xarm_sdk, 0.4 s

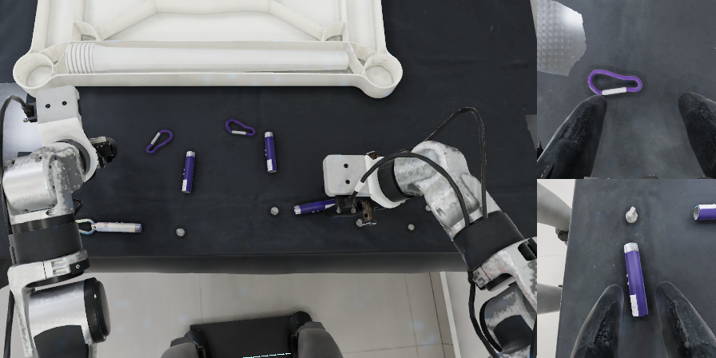R 292 -129 37, 1 62 -79, 100 -4 -2, 22. L 403 209 35, 46 5 -89, 10 -100 -1, 54. Camera 149 -8 719, 26 -5 -96, -11 -99 3
right.set_servo_cartesian([292.3, -128.7, 36.8, -178.5, -38.3, 86.9])
right.set_gripper_position(241)
left.set_servo_cartesian([402.9, 208.9, 35.2, -179.7, -27.3, 5.3])
left.set_gripper_position(584)

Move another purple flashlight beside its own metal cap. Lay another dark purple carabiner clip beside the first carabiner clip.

right.set_servo_cartesian([299.6, -118.6, 45.5, -179.8, -39.3, 79.8])
right.set_gripper_position(243)
left.set_servo_cartesian([406.1, 183.2, 45.8, -180.1, -28.7, 13.4])
left.set_gripper_position(581)
